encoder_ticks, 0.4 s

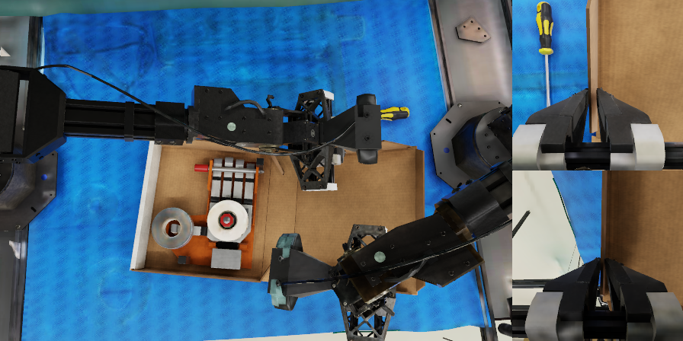R joints 30 10 4 15 86 36, -230 -172 158, -15 -26 -95, 98 -18 -10, 2. L joints -2 32 -17 7 38 -2, -2 -157 119, 6 -60 -80, -99 4 -11, 2. Camera -170 -7 771, 20 -1 -98, -6 -100 0
2387,2165,2092,2224,3023,2463,2,2028,2408,1860,2130,2480,2028,2

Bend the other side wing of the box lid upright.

2387,2165,2092,2223,3023,2464,0,2027,2403,1864,2126,2484,2028,0
